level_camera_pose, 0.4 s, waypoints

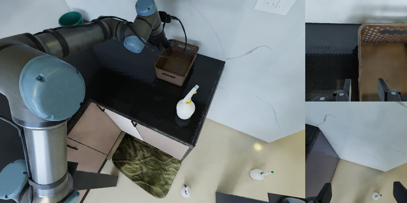R 591 334 233, 8 88 46, 99 -1 -15, 88. L 13 643 653, 23 94 27, 89 -9 -44, 42. Camera 771, -7 89 45, 100 7 0
R648584308508588546599499485088 L503661413523594527589491456042

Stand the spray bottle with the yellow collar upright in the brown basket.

L519647382532585542583496444042
